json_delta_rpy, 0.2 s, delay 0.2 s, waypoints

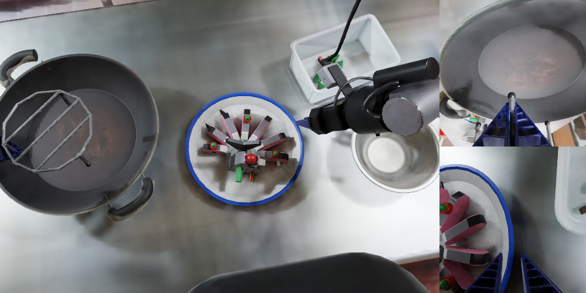R 435 -232 52, 37 46 -81, 31 -88 -36, 23. L 417 348 186, 8 -39 -92, 98 22 -1, 8. Camera 155 11 838, 30 -5 -95, -17 -99 0

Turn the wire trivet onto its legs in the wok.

{"right": {"position": {"x": 0.1, "y": 0.2, "z": -0.1}, "rotation": {"roll": -0.1, "pitch": -0.1, "yaw": 0.1}}, "left": {"position": {"x": 31.8, "y": -10.5, "z": -42.5}, "rotation": {"roll": 1.0, "pitch": -0.4, "yaw": 8.5}, "grip": 0.00}}
